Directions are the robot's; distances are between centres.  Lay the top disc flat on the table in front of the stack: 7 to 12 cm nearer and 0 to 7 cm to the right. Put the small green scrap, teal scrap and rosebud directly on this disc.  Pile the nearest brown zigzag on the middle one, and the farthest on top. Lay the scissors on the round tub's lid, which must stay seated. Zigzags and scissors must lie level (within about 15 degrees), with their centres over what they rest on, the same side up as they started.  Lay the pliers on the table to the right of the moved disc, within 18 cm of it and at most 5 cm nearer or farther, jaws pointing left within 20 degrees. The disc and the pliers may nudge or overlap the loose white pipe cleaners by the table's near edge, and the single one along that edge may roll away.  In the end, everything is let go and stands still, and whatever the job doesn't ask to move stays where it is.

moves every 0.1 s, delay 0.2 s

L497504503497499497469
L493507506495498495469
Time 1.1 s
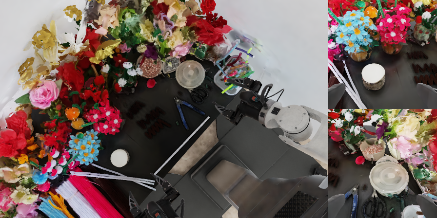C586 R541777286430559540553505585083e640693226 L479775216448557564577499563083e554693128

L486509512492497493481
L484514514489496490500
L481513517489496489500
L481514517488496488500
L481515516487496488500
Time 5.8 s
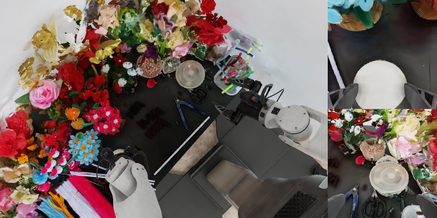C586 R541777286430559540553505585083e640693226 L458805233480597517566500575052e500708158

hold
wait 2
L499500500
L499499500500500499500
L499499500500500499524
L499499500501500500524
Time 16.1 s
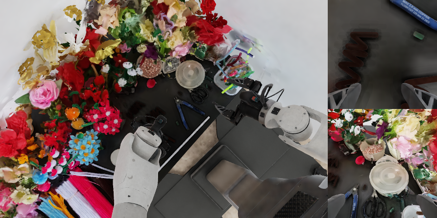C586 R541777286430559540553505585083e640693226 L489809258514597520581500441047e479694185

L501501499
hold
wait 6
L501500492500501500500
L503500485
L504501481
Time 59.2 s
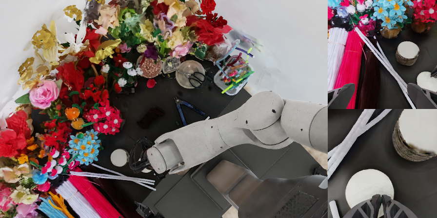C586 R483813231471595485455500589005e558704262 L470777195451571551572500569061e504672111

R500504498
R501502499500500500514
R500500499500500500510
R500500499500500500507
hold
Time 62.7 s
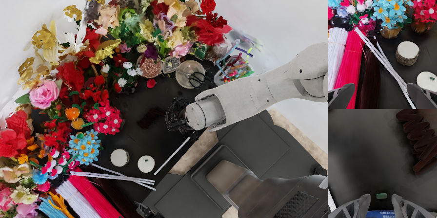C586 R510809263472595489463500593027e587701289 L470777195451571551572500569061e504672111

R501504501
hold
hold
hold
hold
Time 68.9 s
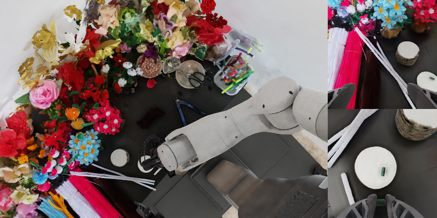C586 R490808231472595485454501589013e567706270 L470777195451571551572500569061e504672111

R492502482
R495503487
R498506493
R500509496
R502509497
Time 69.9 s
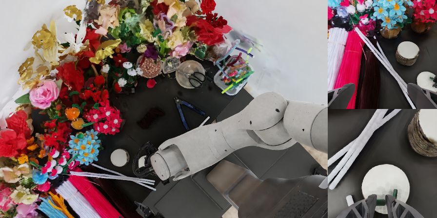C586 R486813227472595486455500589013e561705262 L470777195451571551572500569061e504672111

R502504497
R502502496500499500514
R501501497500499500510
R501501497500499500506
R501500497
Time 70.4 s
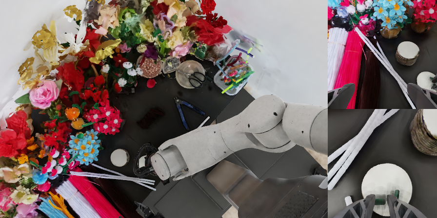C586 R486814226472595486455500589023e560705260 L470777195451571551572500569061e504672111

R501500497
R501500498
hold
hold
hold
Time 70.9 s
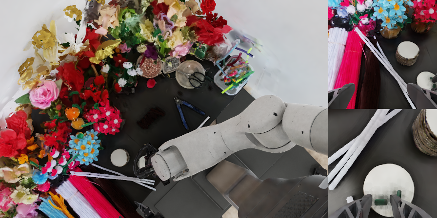C586 R487815226472595486454500589023e561705262 L470777195451571551572500569061e504672111

hold
R500489499
R500479499
R498472507500503501521
R498470515500506502521
R499481527500511505513
R502493533499515506500
R504501524499511503500
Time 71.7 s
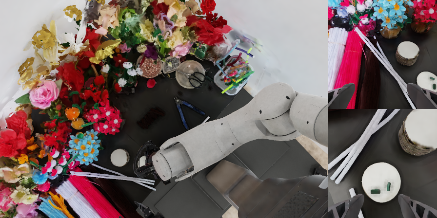C586 R487804230470595488459498591043e567706268 L470777195451571551572500569061e504672111

R503500524500511503500
R501499530500515505500
R504501527500512503500
R504501526500511503500
R502499532500514505500
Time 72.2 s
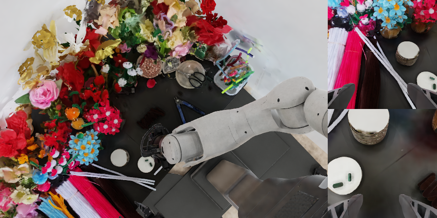C586 R488803244461592496480496598044e577709271 L470777195451571551572500569061e504672111

R504501528500511503500
R504501526500511503500
R502499532500515505500
R505501528500512503500
R504501527500511504500
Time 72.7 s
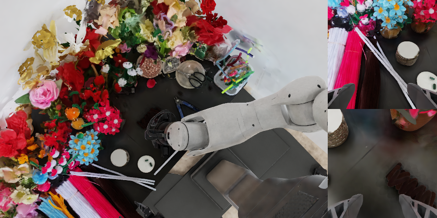C586 R489803257455589504501495600044e583710272 L470777195451571551572500569061e504672111

R503500533500514505500
R505501528501512503500
R504501527500512503500
R504501533500514505500
R504501529501511503500
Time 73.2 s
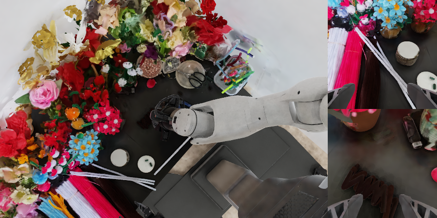C586 R490803271451586515524497597044e589710272 L470777195451571551572500569061e504672111

R506502528500512502500
R504500530500514504500
R504501528501511503500
R503502522500510503500
R502502521500510503500
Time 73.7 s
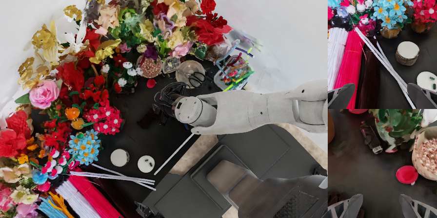C586 R491804285450582526543498590044e590711271 L470777195451571551572500569061e504672111

R502502518500509503500
R501502512500506502500
R499504508500503500500
R497505506
R495504507
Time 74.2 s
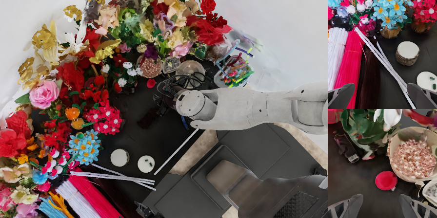C586 R492805292450581532554499584044e590711270 L470777195451571551572500569061e504672111

R496503507
R497503506
R497502505
R496502505
R496502506
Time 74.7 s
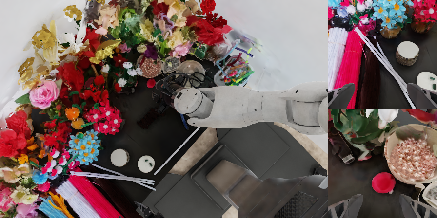C586 R491807294451581532554500584044e587711270 L470777195451571551572500569061e504672111

R497501504
R499500503
R498499502
R498499502
R498498502
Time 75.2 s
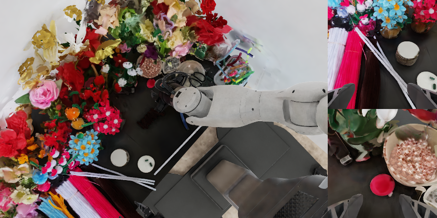C586 R490808294451581532554499584044e585711270 L470777195451571551572500569061e504672111

R498498502
R499499502
hold
hold
hold
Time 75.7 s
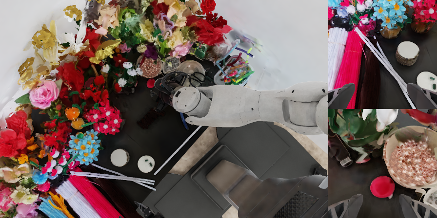C586 R490808295450580532554500584044e585710270 L470777195451571551572500569061e504672111

R499501502
R498503502
R496503502
R496503501
R497503502
R497503502
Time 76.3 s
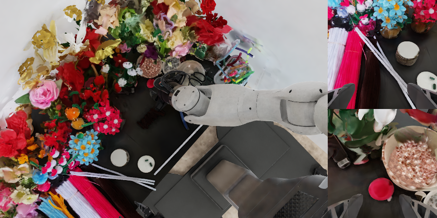C586 R489809296450580533554499584044e583710270 L470777195451571551572500569061e504672111

R497503502
R496503502
R496504502
R496503502500500501500
R497503502
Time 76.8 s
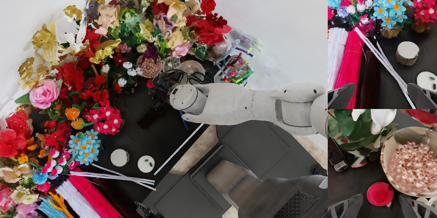C586 R487811297450580533554500584044e580710270 L470777195451571551572500569061e504672111

R498504501
R497504501
R497504501
R497504501
R497505501
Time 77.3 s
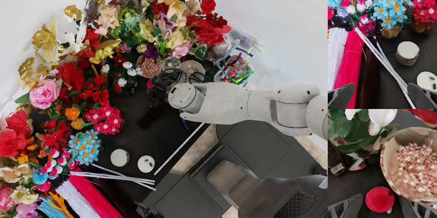C586 R486813298450580533554500584044e576709269 L470777195451571551572500569061e504672111

R497505501
R498504501
R498503501
R499504500
R499503499
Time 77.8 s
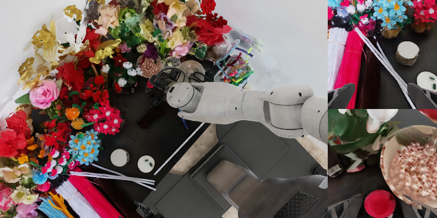C586 R485815299450580533554500584044e572708268 L470777195451571551572500569061e504672111

R500502499
hold
hold
hold
hold
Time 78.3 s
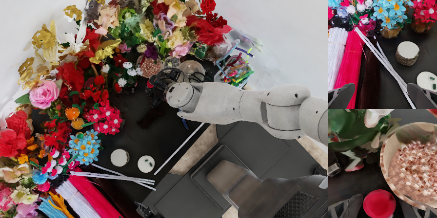C586 R485816299450580533554500584044e571708268 L470777195451571551572500569061e504672111

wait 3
R500500500500500500460
R500500500500500500460
R500500500500500500470
R500500500500500500474
R500500500500500500474
R500500500500500500474
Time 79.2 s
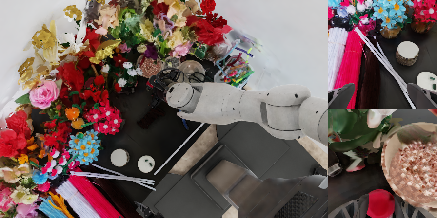C586 R485816299450580533554500584027e572708268 L470777195451571551572500569061e504672111

R500496500
R500491500
R505486498
R509482496
R511480493
R512479492
R508488494
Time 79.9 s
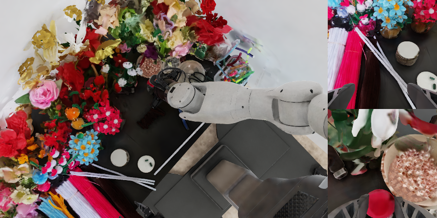C586 R486809298450580533554499584027e579709270 L470777195451571551572500569061e504672111

R504496497
R503501500
R503502501
R503502501
R503501501
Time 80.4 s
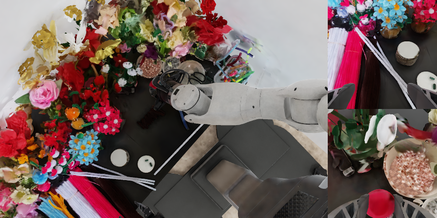C586 R488804296449580533554500584027e586710272 L470777195451571551572500569061e504672111

R502501501
hold
hold
hold
hold
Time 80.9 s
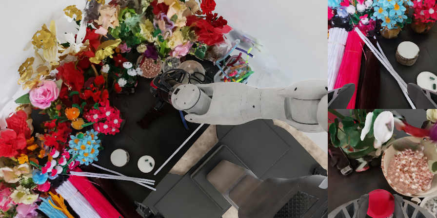C586 R488805296449580533554500584027e586710272 L470777195451571551572500569061e504672111

R499500489500496500490
R497500477500492500487
R496500466500488500500
R495500462500487500500
R500500500500500500500
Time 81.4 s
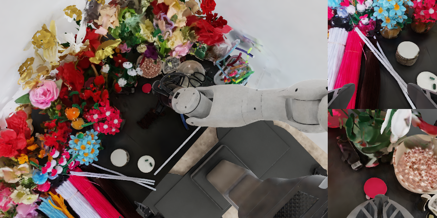C586 R487804289447580528546500589000e587710271 L470777195451571551572500569061e504672111

R500500500500500500500
R499499499
R497499491
R499500498
R499500498
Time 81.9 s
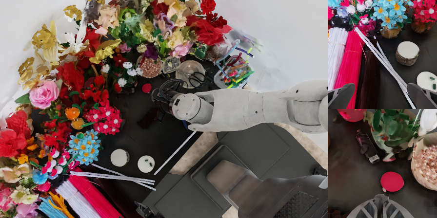C586 R487805286446580526543500590000e587710271 L470777195451571551572500569061e504672111

R498502502500501500540
R497504505500503500540
R496503507500504501534
R497501505500502501515
R498501505500502500500
R496501505
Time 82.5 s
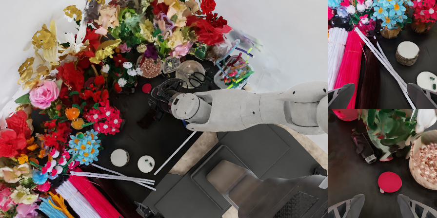C586 R487807288447580528546500589043e585711270 L470777195451571551572500569061e504672111

R496501505500502501500
R497501505500503501500
R497502505
R496501504
R497499503
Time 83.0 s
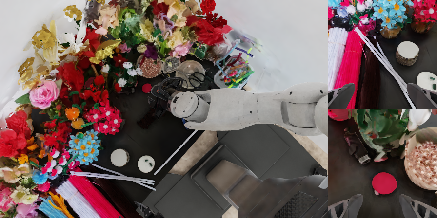C586 R487808290448580529549500587044e584710270 L470777195451571551572500569061e504672111

R497498501
R497498500
R497498500
R497498500
R498498500
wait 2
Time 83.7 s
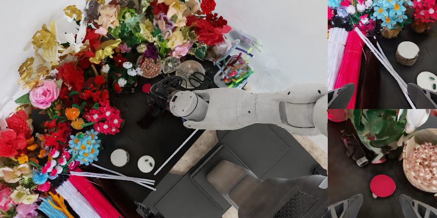C586 R486808290448580529549500587044e583710270 L470777195451571551572500569061e504672111

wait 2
R499502502500501500500
R498503503
R497504503
R497503503
R497503503
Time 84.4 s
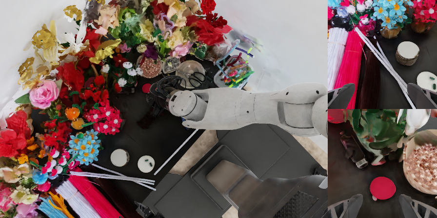C586 R485809291448580530550500587044e581710269 L470777195451571551572500569061e504672111

R498502501
R498503501
R497503501
R496503502
R497503503500501500500
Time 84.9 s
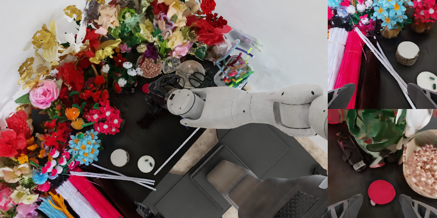C586 R484810292448580530550500587044e579710269 L470777195451571551572500569061e504672111

R497504503
R498503501
R498503501
R498504501
R498504502
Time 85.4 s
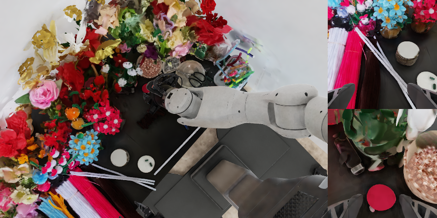C586 R483812293448580530551501586044e575709268 L470777195451571551572500569061e504672111

R498504502
R498503501
R498503501
R498503501
R498504501
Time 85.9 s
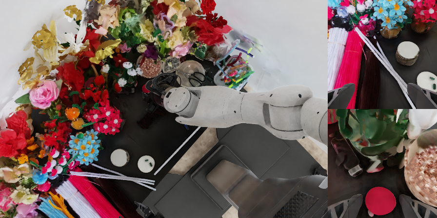C586 R482813294448580530551501586044e572708267 L470777195451571551572500569061e504672111

R497505501
R498503501
R500502501
R500503500
R500503499
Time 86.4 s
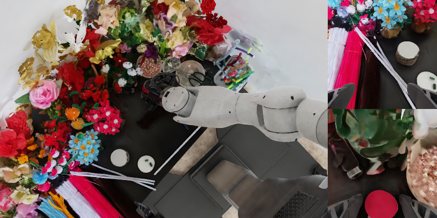C586 R481815294448580530551501586044e568707266 L470777195451571551572500569061e504672111

R500502499
hold
hold
hold
hold
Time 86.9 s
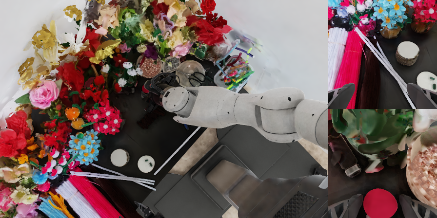C586 R481816294448580530551501586044e567707266 L470777195451571551572500569061e504672111

R499500500500500500460
R500500500500500500460
R500500500500500500470
R500501500500500500473
R502501501500500499473
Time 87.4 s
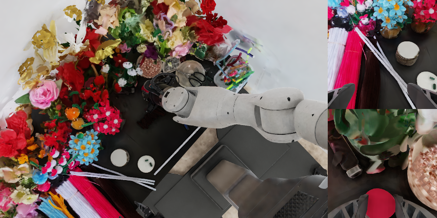C586 R480815294448580530551501586028e567707266 L470777195451571551572500569061e504672111

R500500500500500500473
R500495500
R501492501
R504486497
R507481495
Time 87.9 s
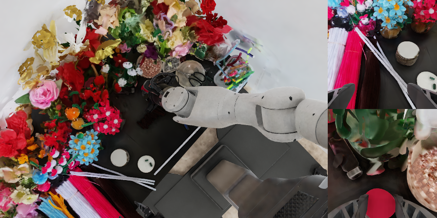C586 R480814295448580531551500586028e570708267 L470777195451571551572500569061e504672111

R510480492
R510479491
R506487493
R503496497
hold
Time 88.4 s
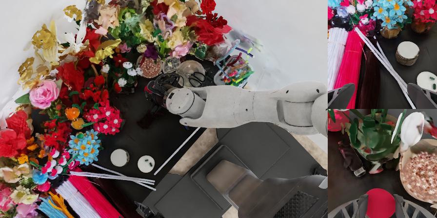C586 R484805292448580530551500586028e582710270 L470777195451571551572500569061e504672111

R502501501
R502501501
R502501501
hold
hold
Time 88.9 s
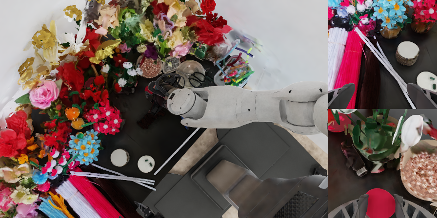C586 R484805292448580530551500586028e583710270 L470777195451571551572500569061e504672111

hold
R499500489500496499490
R498500479500492500490
R497500467500489500490
R498501463501487500490
R497501465500487500490
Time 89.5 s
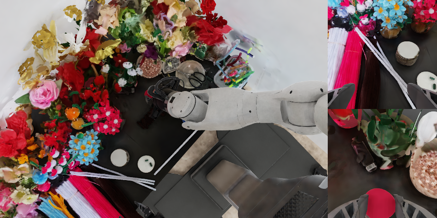C586 R484805285446580526543500590028e584710270 L470777195451571551572500569061e504672111

R498501466500488500490
R498500465500487500490
R497500462500487500490
R498500464500487500490
R497500461500486500490
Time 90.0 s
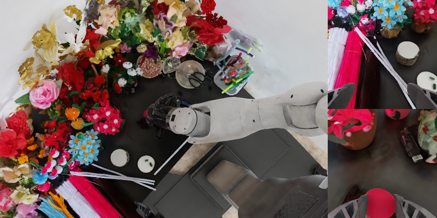C586 R483805268442580514522500597028e585711270 L470777195451571551572500569061e504672111

R496499463500486500490
R494498463500487501490
R494498463500487501490e494501493
R495499463500487500490
R497500463500487500490
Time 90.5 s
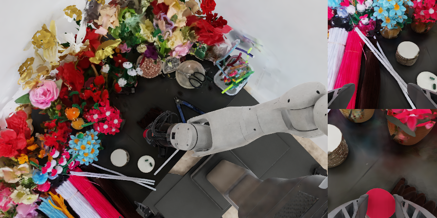C586 R482805249440580500499500600028e583711268 L470777195451571551572500569061e504672111

R497500462500486500490
R496499464500487500490
R496500466500486500490
R496500469501486500490
R496500480501491501490
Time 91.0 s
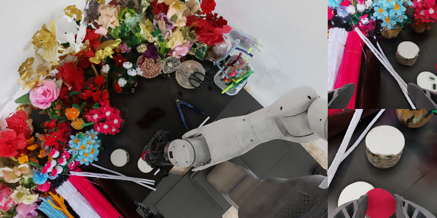C586 R482805231443581485476501597028e579711266 L470777195451571551572500569061e504672111

R497506486500495501490
R499512490
R499510492
R499509496
R500509498
